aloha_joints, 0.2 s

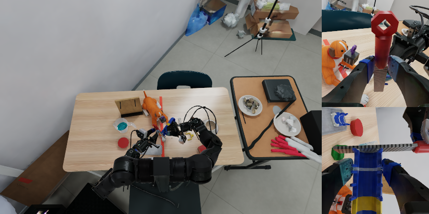R joints 42 30 -68 47 -42 -19 76, 268 -22 168, -16 96 -25, 14 27 95, 38. L joints 18 -38 28 116 -38 -3 -3, 258 27 242, 76 -64 -12, -59 -75 30, 17. Camera -122 -6 1276, 46 1 -89, -2 -100 -1
[0.311, -0.667, 0.497, 2.025, -0.657, -0.046, -0.049, 0.18, 0.738, 0.522, -1.180, 0.816, -0.729, -0.331, 1.324, 0.40]

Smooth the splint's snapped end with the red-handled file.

[0.316, -0.689, 0.471, 2.068, -0.684, -0.036, -0.029, 0.00, 0.735, 0.523, -1.186, 0.821, -0.735, -0.330, 1.325, 0.00]
